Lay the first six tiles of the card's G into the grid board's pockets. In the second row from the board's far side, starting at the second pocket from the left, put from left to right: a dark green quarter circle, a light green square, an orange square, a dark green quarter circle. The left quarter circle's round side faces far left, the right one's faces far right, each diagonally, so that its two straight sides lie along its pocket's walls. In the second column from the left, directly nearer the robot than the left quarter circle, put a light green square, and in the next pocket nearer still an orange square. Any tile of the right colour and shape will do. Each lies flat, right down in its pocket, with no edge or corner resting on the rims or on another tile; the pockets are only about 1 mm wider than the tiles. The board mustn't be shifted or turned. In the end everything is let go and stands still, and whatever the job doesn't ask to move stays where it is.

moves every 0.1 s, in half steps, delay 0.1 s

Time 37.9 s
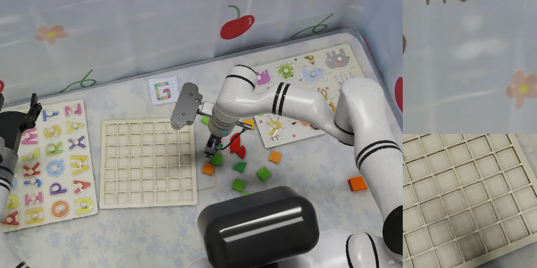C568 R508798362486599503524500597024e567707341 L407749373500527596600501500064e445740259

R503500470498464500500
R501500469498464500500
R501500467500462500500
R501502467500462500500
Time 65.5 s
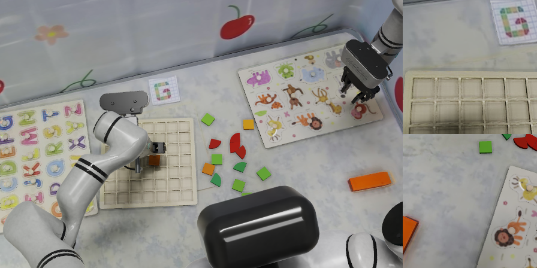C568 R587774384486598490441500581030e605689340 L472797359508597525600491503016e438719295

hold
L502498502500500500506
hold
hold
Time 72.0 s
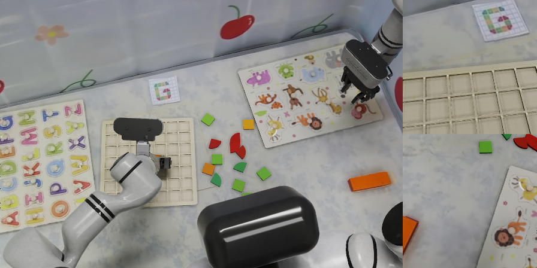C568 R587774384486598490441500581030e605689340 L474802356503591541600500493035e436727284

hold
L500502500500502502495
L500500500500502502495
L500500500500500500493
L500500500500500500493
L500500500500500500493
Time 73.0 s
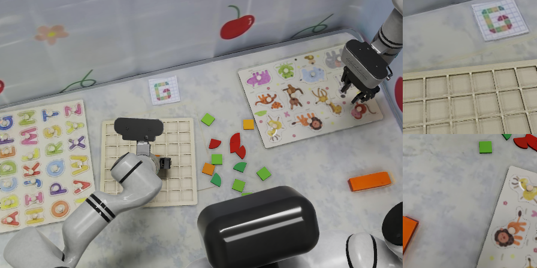C568 R587774384486598490441500581030e605689340 L474802356503591541600500493024e436727284

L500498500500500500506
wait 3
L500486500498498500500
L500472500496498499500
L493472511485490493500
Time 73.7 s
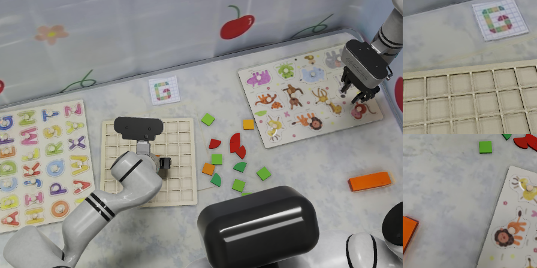C568 R587774384486598490441500581030e605689340 L474800356503592540600500493024e436726286

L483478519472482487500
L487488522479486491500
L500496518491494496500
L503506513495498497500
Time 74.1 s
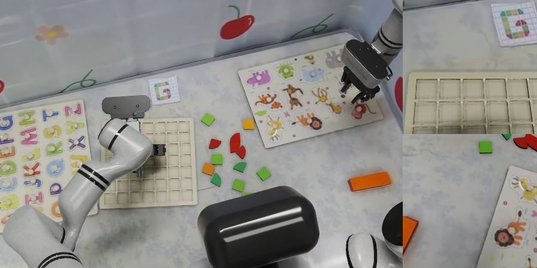C568 R587774384486598490441500581030e605689340 L471797359505596527600494503024e438720294

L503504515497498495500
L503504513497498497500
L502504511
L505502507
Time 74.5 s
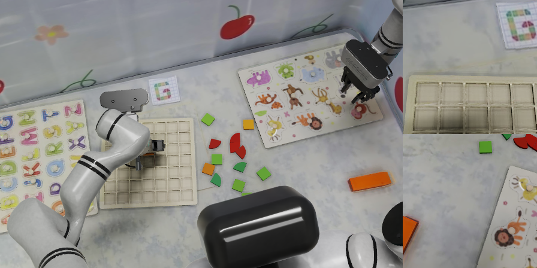C568 R587774384486598490441500581030e605689340 L471798361506597525600493504024e439719296

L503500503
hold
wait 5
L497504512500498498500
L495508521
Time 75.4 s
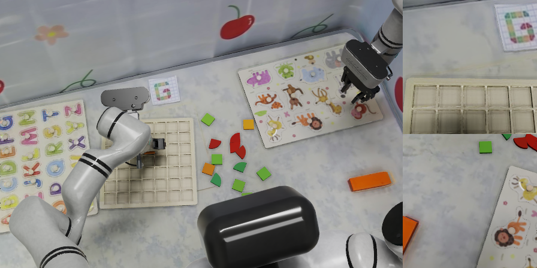C568 R587774384486598490441500581030e605689340 L471799363507597525600492505024e440718297

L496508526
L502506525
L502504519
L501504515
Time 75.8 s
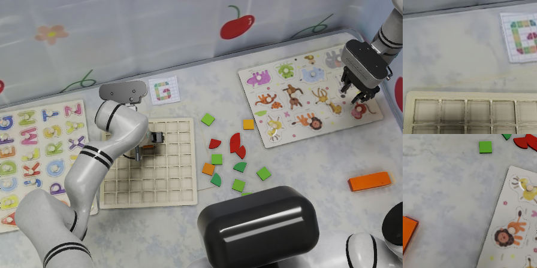C568 R587774384486598490441500581030e605689340 L470800367507597525600492505024e442717299

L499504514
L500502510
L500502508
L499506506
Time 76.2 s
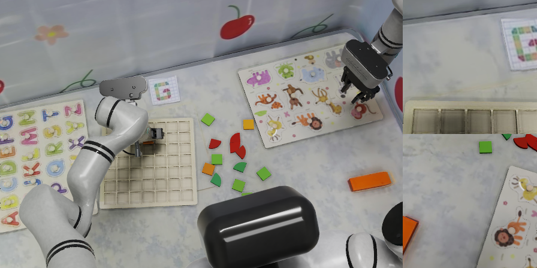C568 R587774384486598490441500581030e605689340 L470801369507597525600492505024e444716301

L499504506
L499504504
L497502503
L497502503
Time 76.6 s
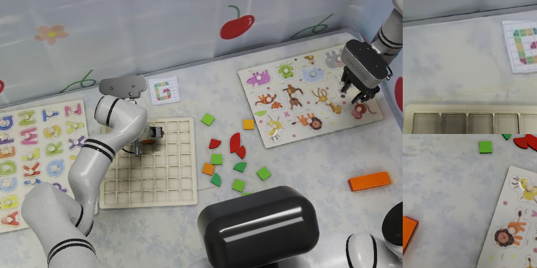C568 R587774384486598490441500581030e605689340 L470801371507597525600491505024e445716301

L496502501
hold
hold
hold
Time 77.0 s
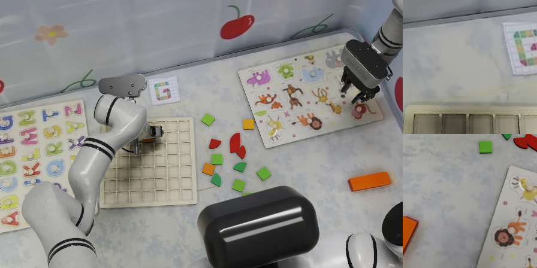C568 R587774384486598490441500581030e605689340 L470801371507597525599491505024e445716302

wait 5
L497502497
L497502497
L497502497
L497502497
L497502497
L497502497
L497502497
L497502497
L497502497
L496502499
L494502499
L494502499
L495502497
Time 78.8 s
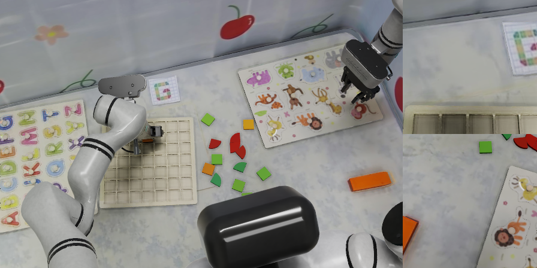C568 R587774384486598490441500581030e605689340 L470801371507596525599491505024e445716302

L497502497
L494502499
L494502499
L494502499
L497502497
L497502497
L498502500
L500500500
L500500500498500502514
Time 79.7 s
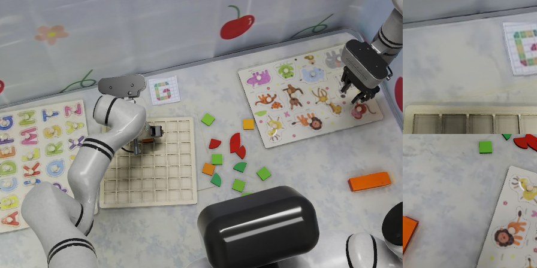C568 R587774384486598490441500581030e605689340 L470801371507596525599491505024e445716302

L500500498498500502506
L498502498
hold
hold
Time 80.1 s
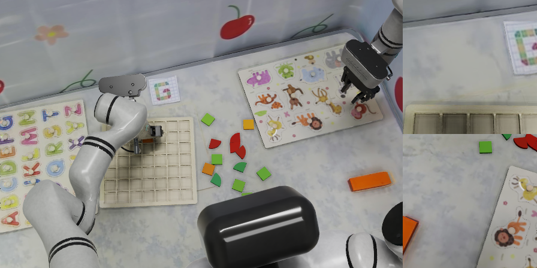C568 R587774384486598490441500581030e605689340 L469801371507597524600492505031e446715302

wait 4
L502488500500500500505
L502476500500500500506
L518468504506514501500
L532470505510526502500
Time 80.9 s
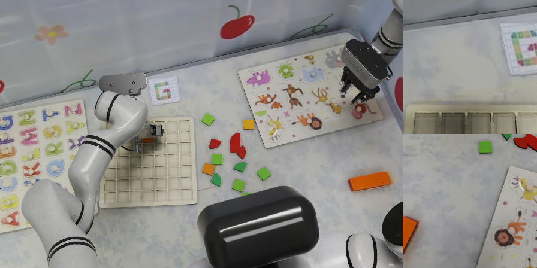C568 R587774384486598490441500581030e605689340 L471799371507597525600492503035e445715302

L542484503512532503500
L544492504512532503500
L551498503512532501500
L554500504512532501500
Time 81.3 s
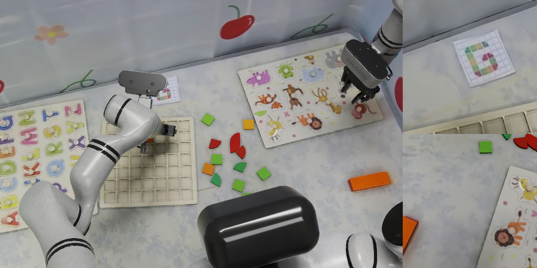C568 R587774384486598490441500581030e605689340 L479795372512595531598495480036e444715301

L552502504513532499500
L552502506513530499500
L531502501507518497500
L529500500507516497500
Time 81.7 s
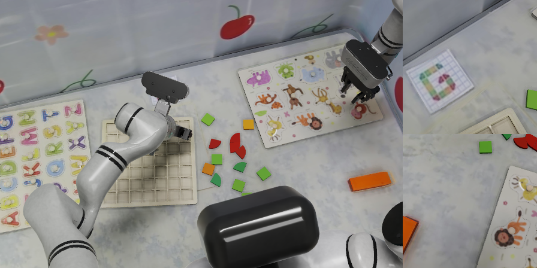C568 R587774384486598490441500581030e605689340 L489795373519592535591497459036e445717300

L528500502507516497500
L531500501507516497500
L522500501504512499500
L518502500502510498500e499494506
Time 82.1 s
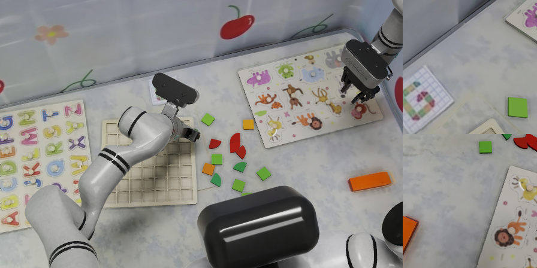C568 R587774384486598490441500581030e605689340 L494795374523590537586499448036e445718300

L518500502502510498500
L514498503504510499500
L514498503504508499500
L514500501502508498500
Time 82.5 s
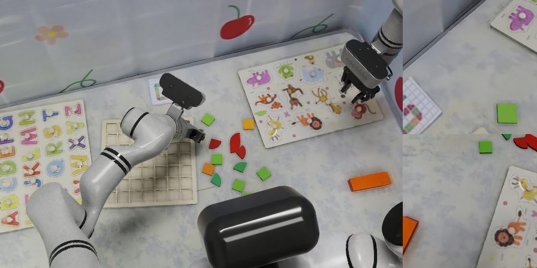C568 R587774384486598490441500581030e605689340 L498796374526589537581500442036e446717301

L512500501502506498500
L506500499
hold
hold
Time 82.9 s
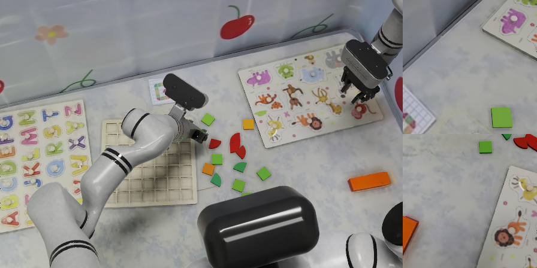C568 R587774384486598490441500581030e605689340 L500796374528588537579501439036e447717301

hold
L510504510
L517508522
L524510528
L525510526
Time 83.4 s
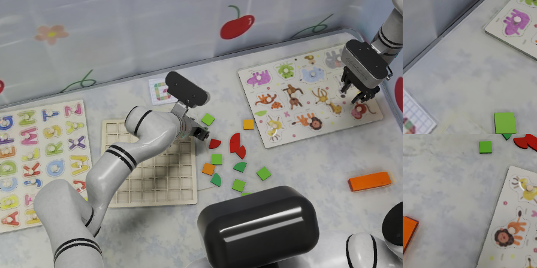C568 R587774384486598490441500581030e605689340 L501797377528588538580501440036e449717302

L522508519
L516504512
L512506509
L508508510
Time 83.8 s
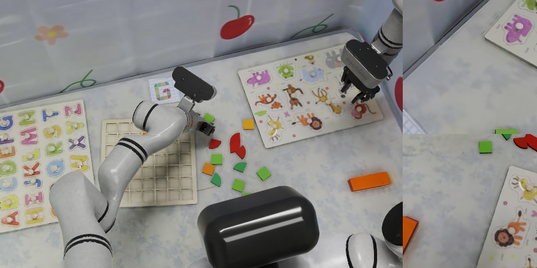C568 R587774384486598490441500581030e605689340 L504799380528588538580501439036e455716305

L510508509498498498500e516486512
L510508509e514486511
L506506510
L505510505
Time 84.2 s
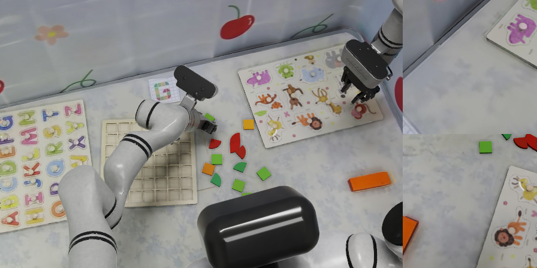C568 R587774384486598490441500581030e605689340 L505801382528588537580500440036e458714306

L506506501500500500495
L504502501500500500495
L502502498500500500493
L500500498500500500493
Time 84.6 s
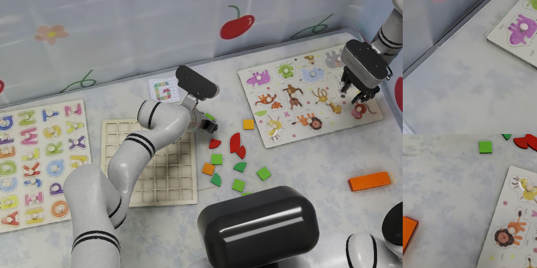C568 R587774384486598490441500581030e605689340 L506802382528588538580500440031e460714307

L500500498500500500493
L498500500500500500493
L496500499500500500493
L498500500500500500493
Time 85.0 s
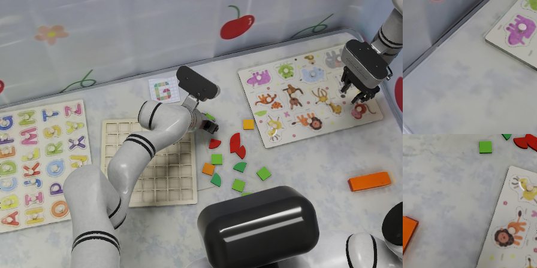C568 R587774384486598490441500581030e605689340 L506802382528588538580500440024e460714306

L498500502498500500495
L498500502498500500495
L498500500500500500506
hold
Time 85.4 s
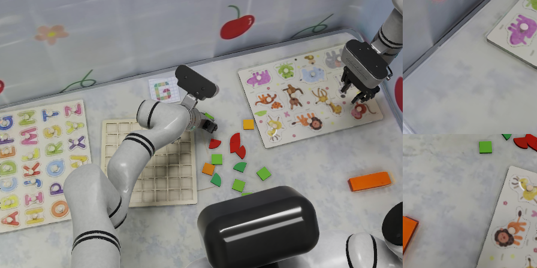C568 R587774384486598490441500581030e605689340 L506802382529588537580500440024e460714307

hold
hold
hold
L496488499
L497474497500498500500
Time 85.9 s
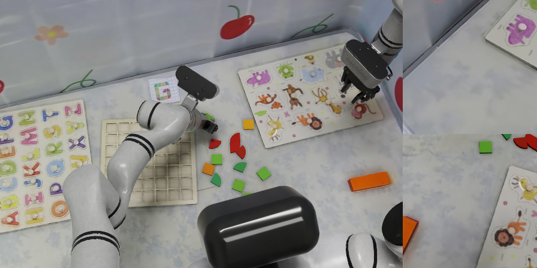C568 R587774384486598490441500581030e605689340 L506802382529588537580500440024e459714306

L473468486496486501500
L447472473493474503500
L453486483495484503500
L451496481496484501500
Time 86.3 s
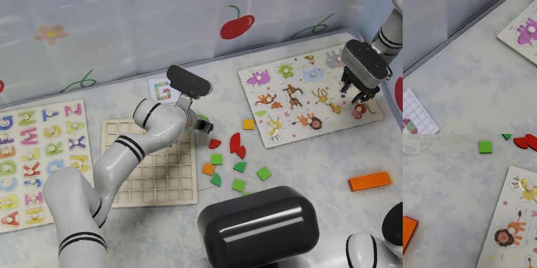C568 R587774384486598490441500581030e605689340 L501796379525589538586498449024e451713305

L445498469494474499500
L442502468493476503500
L439504470493478503500
L438500465494474499500
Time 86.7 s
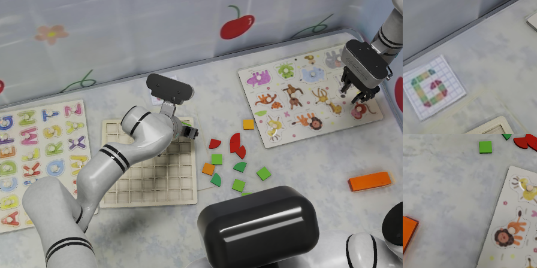C568 R587774384486598490441500581030e605689340 L491796373519591538593496463024e443715301

L440502468494476501500
L442502468494476501500
L440500466492474498500
L441502470494476499500
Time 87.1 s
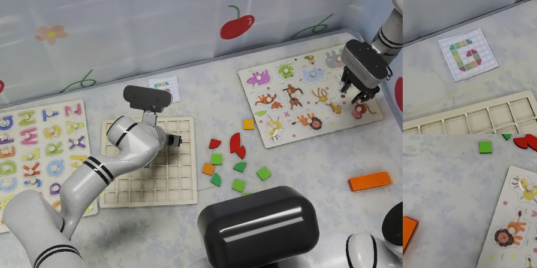C568 R587774384486598490441500581030e605689340 L480796367513592536598494481024e436716297

L450502476496478499500
L460502479497482497500
L463500481496486499500
L471500485496488499500
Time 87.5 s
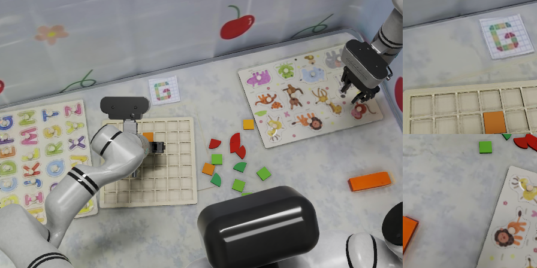C568 R587774384486598490441500581030e605689340 L469796361508593535600492497024e431717291

L478500489497490497500
L483500492498492498500
L488502499
L489502504500496500500
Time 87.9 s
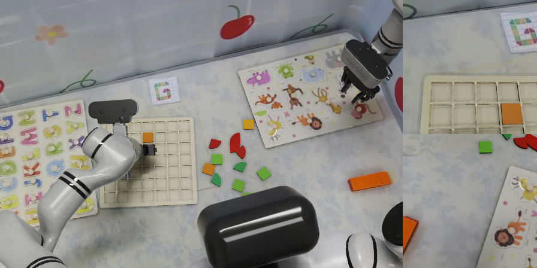C568 R587774384486598490441500581030e605689340 L466796360508594534600491502024e429717290

L486504507
L488504508498496500500
L488504508
L497500505
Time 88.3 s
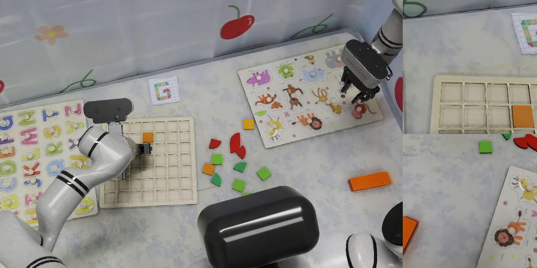C568 R587774384486598490441500581030e605689340 L463797361507594533600491505024e429717290

hold
L502498502
L502498502
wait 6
L503502513
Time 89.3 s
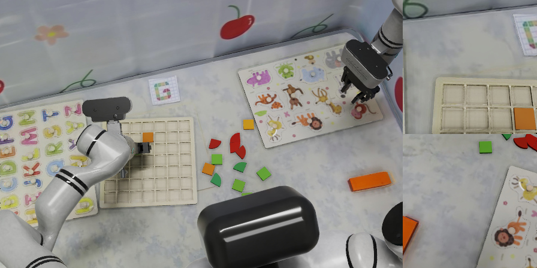C568 R587774384486598490441500581030e605689340 L463797361507594533600491505024e429717290

L504506528
L508504520
L507504516
L502508517
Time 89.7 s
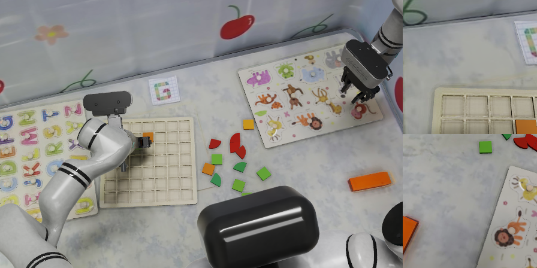C568 R587774384486598490441500581030e605689340 L463798365507594533600491505024e431716293

L502506517
L503504513
L501504513
L502504509
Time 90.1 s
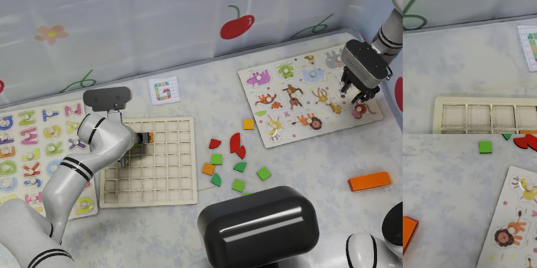C568 R587774384486598490441500581030e605689340 L462799369506594533600491505024e433716295

L505504507
L503506507
L501506504
L502504502
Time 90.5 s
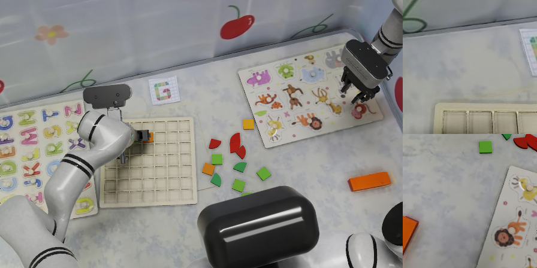C568 R587774384486598490441500581030e605689340 L462800370507594533600491505024e434716296

L500502502
L499502504
hold
hold
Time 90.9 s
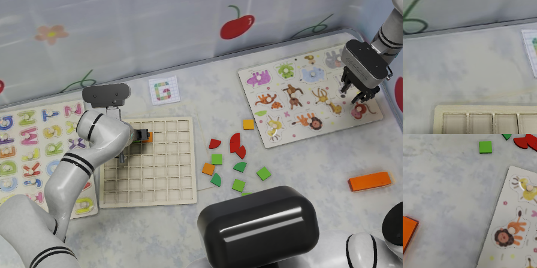C568 R587774384486598490441500581030e605689340 L462801371507594533600491505024e435715296

hold
hold
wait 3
L500500500500498500514
L500500500500498500507
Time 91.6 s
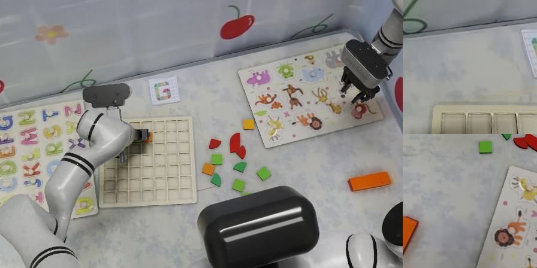C568 R587774384486598490441500581030e605689340 L462801371507594533599491505025e435715296

hold
hold
hold
hold
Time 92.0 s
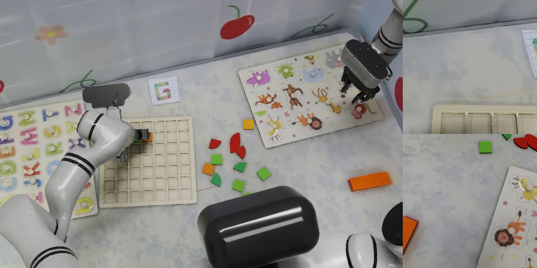C568 R587774384486598490441500581030e605689340 L462801371507594533599491505031e435715296

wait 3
L502486498500500500505
L503474497500502500505
L523472481502510500500
L541476462503518503500
L527490469502512502500
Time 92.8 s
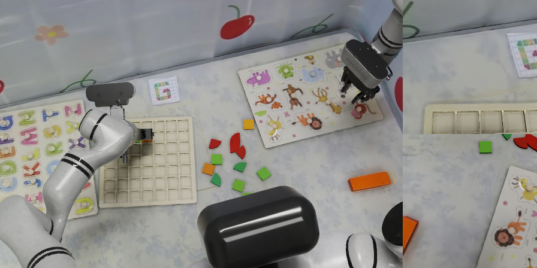C568 R587774384486598490441500581030e605689340 L466796368508594534600491500035e433715295

L523500470501512504500
L538502461501516504500
L556504451502522502500
L531504470502512502500
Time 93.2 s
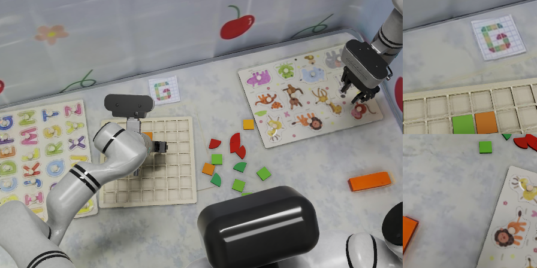C568 R587774384486598490441500581030e605689340 L474795361510593535599493489035e432716293

L532504468502512502500
L542502460503518503500
L559504450502522500500
L534504469502512500500
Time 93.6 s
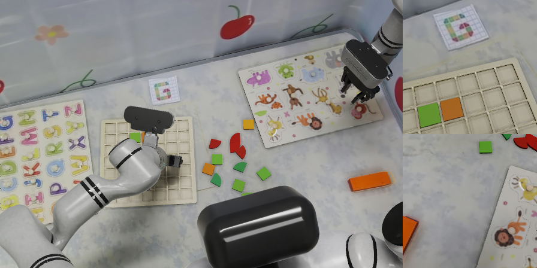C568 R587774384486598490441500581030e605689340 L483795354513593535597495477035e433719291

L536502469502514502500e512520491
L544502461502518502500
L561504450502522500500
L536504467502514502500
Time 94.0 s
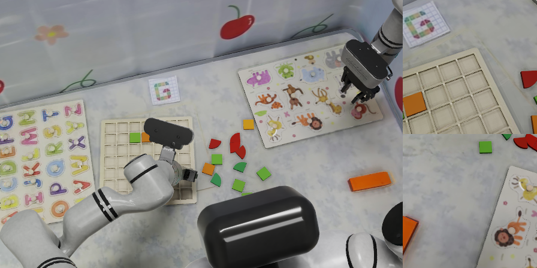C568 R587774384486598490441500581030e605689340 L492795347516592535594497465035e435722290

L531502472502512500500
L530502474504512501500
L533502471502512500500
L526502477500510502500
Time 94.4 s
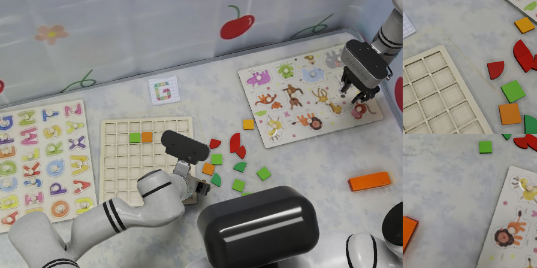C568 R587774384486598490441500581030e605689340 L499795341519592535590498457035e437724289

L520502482500506500500
L518500486502506500500
L513502487
L511502488500504500500
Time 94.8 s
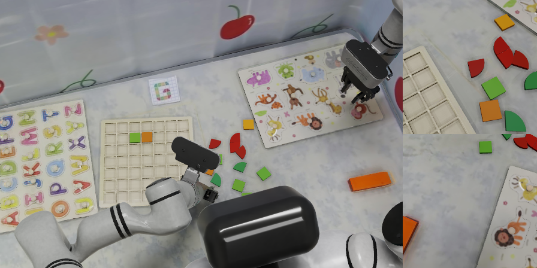C568 R587774384486598490441500581030e605689340 L504795337520591535588499452035e439725289

L511502488500506500500
L510502490
L512500491500506500500
L508500494
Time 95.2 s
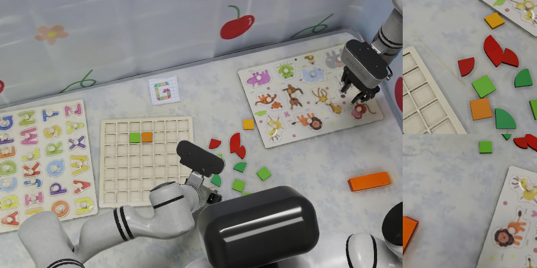C568 R587774384486598490441500581030e605689340 L506795335521591535586499449035e439725289

L503502497
L501502496
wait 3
L506506508
L514512520
